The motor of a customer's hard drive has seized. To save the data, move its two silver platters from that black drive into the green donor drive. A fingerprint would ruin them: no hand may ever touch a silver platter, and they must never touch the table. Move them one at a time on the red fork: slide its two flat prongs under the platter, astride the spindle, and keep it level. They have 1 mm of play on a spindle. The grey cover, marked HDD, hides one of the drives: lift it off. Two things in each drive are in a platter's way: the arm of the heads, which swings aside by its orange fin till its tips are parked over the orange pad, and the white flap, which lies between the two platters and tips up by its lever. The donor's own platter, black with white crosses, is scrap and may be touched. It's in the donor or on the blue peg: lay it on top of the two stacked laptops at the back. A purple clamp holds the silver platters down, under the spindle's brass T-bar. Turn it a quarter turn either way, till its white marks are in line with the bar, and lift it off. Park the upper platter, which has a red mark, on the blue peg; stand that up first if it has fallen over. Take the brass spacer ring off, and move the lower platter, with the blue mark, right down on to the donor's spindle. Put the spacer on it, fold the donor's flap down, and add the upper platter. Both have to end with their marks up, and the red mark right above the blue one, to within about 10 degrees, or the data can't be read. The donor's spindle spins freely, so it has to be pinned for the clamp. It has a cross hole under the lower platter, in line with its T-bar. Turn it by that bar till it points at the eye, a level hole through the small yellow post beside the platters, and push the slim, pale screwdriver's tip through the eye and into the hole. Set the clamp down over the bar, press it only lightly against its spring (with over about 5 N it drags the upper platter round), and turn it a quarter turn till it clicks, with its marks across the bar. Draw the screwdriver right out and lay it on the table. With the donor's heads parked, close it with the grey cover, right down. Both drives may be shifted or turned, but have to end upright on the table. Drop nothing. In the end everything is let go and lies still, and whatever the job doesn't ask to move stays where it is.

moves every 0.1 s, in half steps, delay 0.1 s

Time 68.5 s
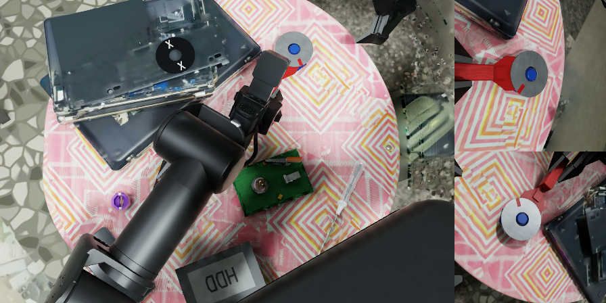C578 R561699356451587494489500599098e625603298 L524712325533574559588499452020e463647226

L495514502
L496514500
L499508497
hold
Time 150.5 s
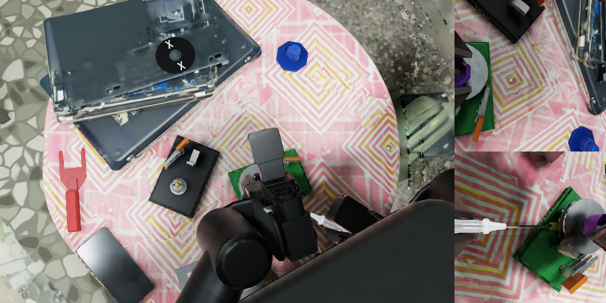C578 R553717258463591521549500587016e625615292 L517706280487589543596501527033e473657192

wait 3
L500502500
L500504500
L500504500
L501506498
L501506498
L503508499
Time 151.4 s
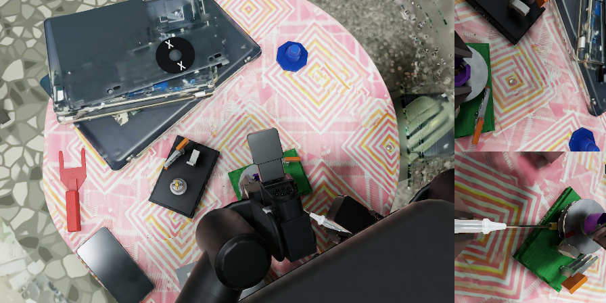C578 R553717258463591521549500587016e625615292 L517706280487589543596501527033e473657192

L501506498
L501504498
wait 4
L500506500500500500508
L500508500
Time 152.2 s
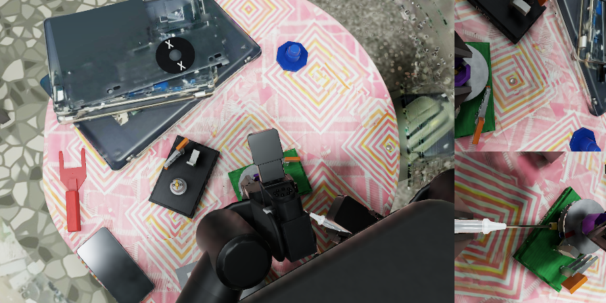C578 R553717258463591521549500587016e625615292 L517707280487589543596501527033e473657192

L501508498
L501508498
L501504498
hold
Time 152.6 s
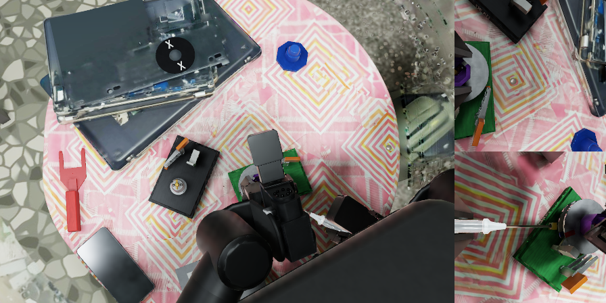C578 R553717258463591521549500587016e625615292 L517708280487589543596501528033e473657192

hold
hold
L501502498500512500500
L501502498500522500500
L500500500500526500500
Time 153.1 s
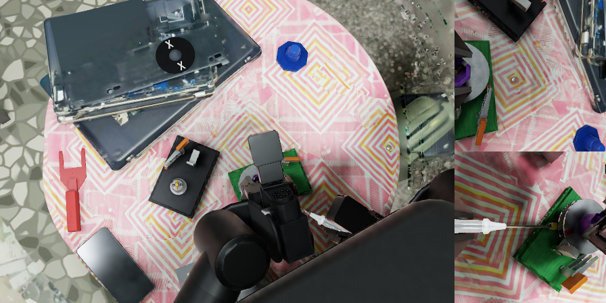C578 R553717258463591521549500587016e625615292 L517709280489589543597501522033e471656192

L501498503500526500500
L501498503499528502500
L499498502499528502500
L499498504502526501500
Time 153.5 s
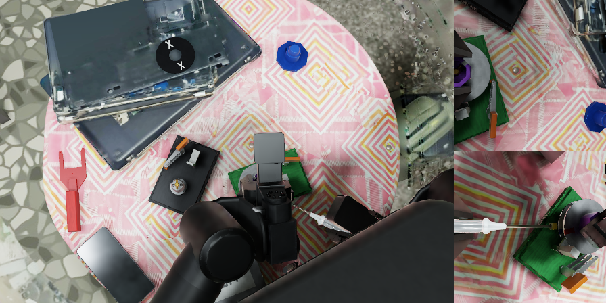C578 R553717258463591521549500587016e625615292 L517709280498590544600501503033e465655196

L499498504502526501500
L499496502502526501500
L499496502502526501500
L499496504500526500500
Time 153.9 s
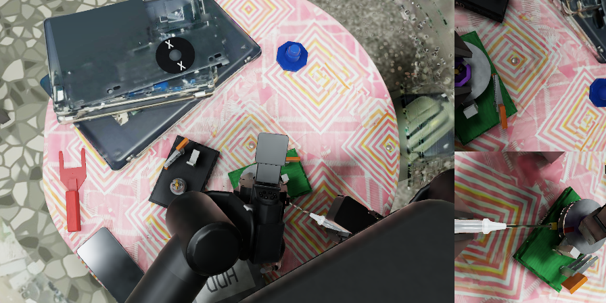C578 R553717258463591521549500587016e625615292 L518709280506590544599501484033e458654200

L500496504500526500500
L500496504502526501500
L500496504502526501500
L500494504502516501500
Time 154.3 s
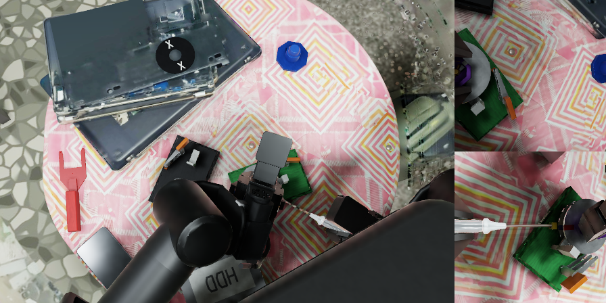C578 R553717258463591521549500587016e625615292 L518709280515590541594500466033e453652205

L499494504
L499494502
L500494504
L500496504
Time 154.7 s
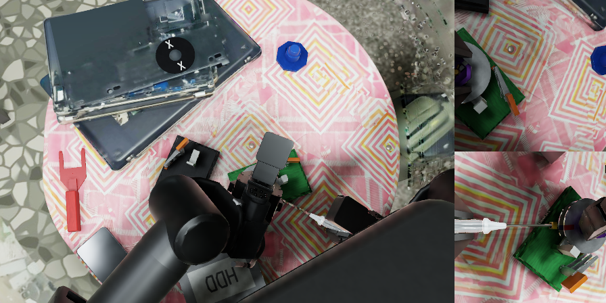C578 R553717258463591521549500587016e625615292 L518709280516590541592501462033e450650207

L500496504
L500494504
L503494503
L503496503
L500496504
L501494503
L503494503
L502496505
L503494503502510501500
L503492503502518501500
L501492503502522501500
L502492505502522501500
L502492505502524501500
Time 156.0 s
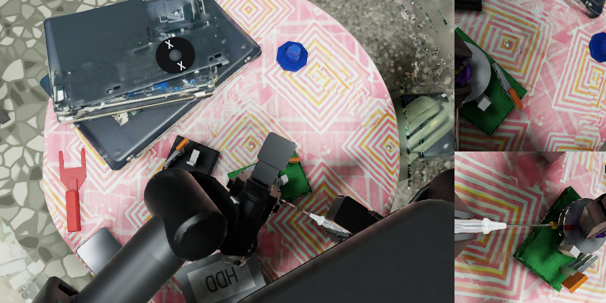C578 R553717258463591521549500587016e625615292 L518709279521590539587501451033e447648210

L502492505503528499500
L503492503503530499500
L503492503502530501500
L503494503502528501500
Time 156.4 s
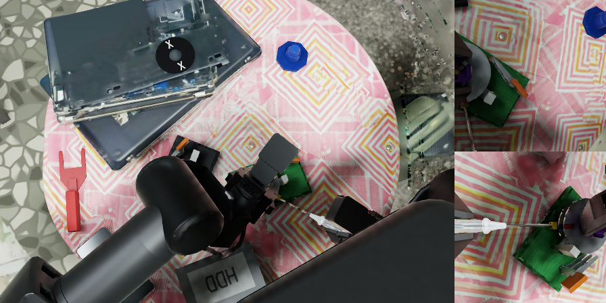C578 R553717258463591521549500587016e625615292 L518709279528590534576500435033e441643216

L503494503502528501500
L503492503502528501500
L501492503502528501500
L503494503503528499500
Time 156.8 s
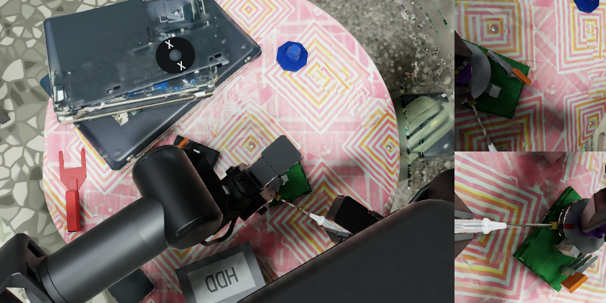C578 R553717258463591521549500587016e625615292 L518709279534590527561501421033e437637223

L503494503503528499500
L501494503502526501500
L501494503502526501500
L503494503502528501500
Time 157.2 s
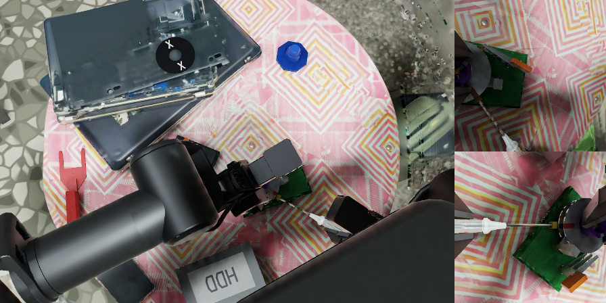C578 R553717258463591521549500587016e625615292 L518709279539590520545501411033e433631229

L503494503500528500500
L503494503500526500500
L503494503503526499500
L503494503503528499500
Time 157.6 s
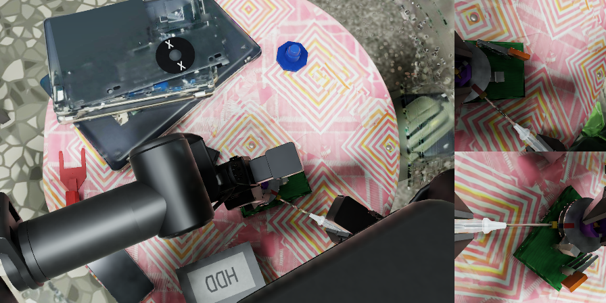C578 R553717258463591521549500587016e625615292 L518709278542590512527500404033e432625234

L503496503502528501500
L503496503502526501500
L504494501500526500500
L504494501500516500500
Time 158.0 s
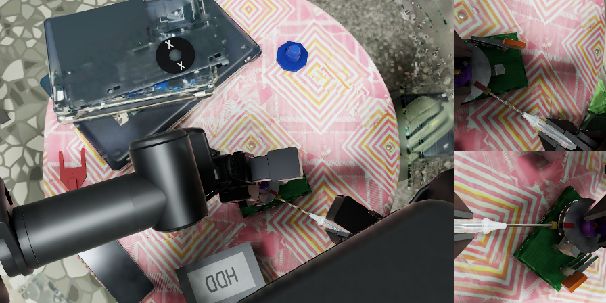C578 R553717258463591521549500587016e625615292 L518709278544590504508500400033e431620238

L503496503
L503496503
L506496502
L506496502e500506496
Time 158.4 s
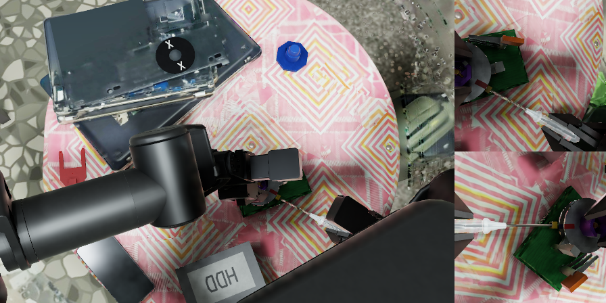C578 R553717258463591521549500587016e625615292 L518709278544590502504500400033e431618240

L504494501
L504494501
L504496501
L506496502
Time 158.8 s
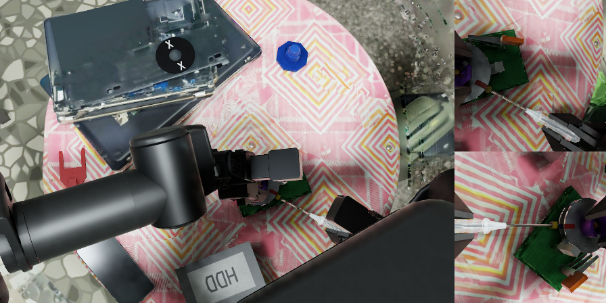C578 R553717258463591521549500587016e625615292 L518709279544590502503500400033e431619239

L504494501
L504494501
L504496501
L504496501
L504494501
L504496501
L504496501501500498514
L504494501501500498510
L504496501501500498506
L506496502
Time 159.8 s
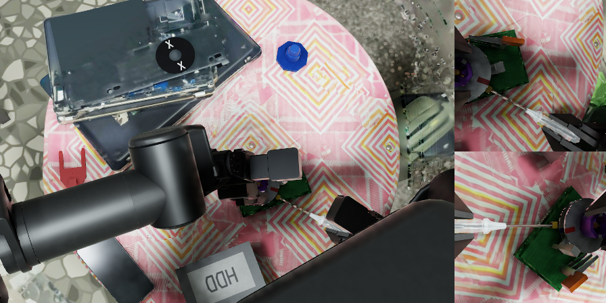C578 R553717258463591521549500587016e625615292 L518709279544590502504500400043e431619239

L506496502
L504496501
L504496501
L504496501
L504496501
L504496501
L504496501
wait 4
R516500491 L497472490
R532500483 L492442482500498500500
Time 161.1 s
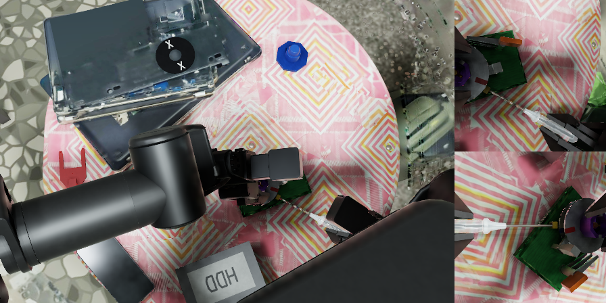C578 R554717258463591521549500587016e625615292 L519707278545589502504500400043e430619238

R544502474 L476462452503488499519
R544502474 L463494419503480499519
R547498473 L459514390496478499528
R550496470 L463514391497480497518
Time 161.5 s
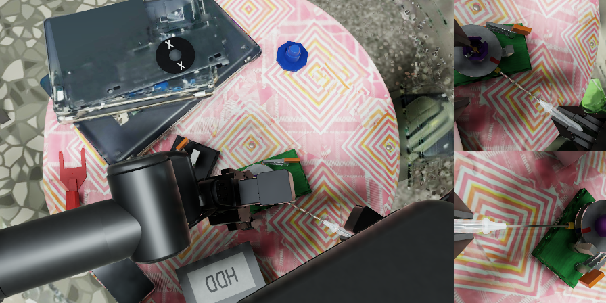C578 R561717254463590521549499587016e629612289 L513702267545589508514502401061e422618228

R514454482501496498500 L461514391496480499526
R474414494499490497500 L459514390496480499518
R437432508499466504500e512462509 L461514391497480497527e469494381
R433472513500446504500e487484523 L461514391497480497518e475486377
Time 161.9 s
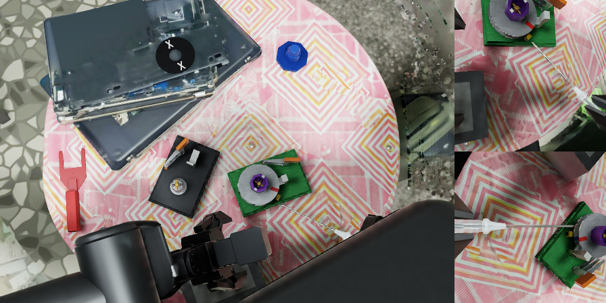C578 R562708250463591517541500591016e633607288 L505704247544589515529502404092e414618209

R436524522503460503500 L481508428494488498512
R439560519503476503500 L496504471
R460572510502488501500
R474566505
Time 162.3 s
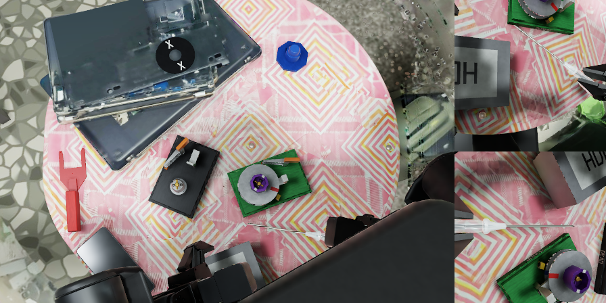C578 R550714253459591508517499599016e625611294 L501705235544588516535500406107e411617195

R488546498
R494528498e495520490
R500512496e504510491
R501504498
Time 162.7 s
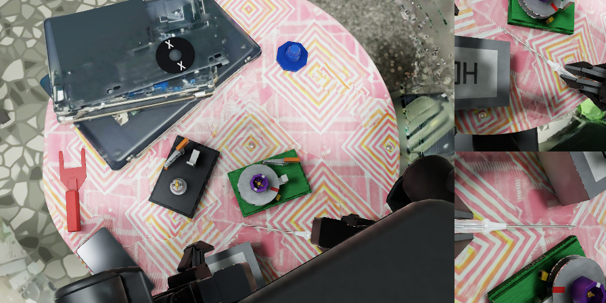C578 R548722253459591507516499599016e620617294 L501705235544588516535500406107e411617195

R503502499500500500524
R503502499500500500524
R501500498500500500517
hold
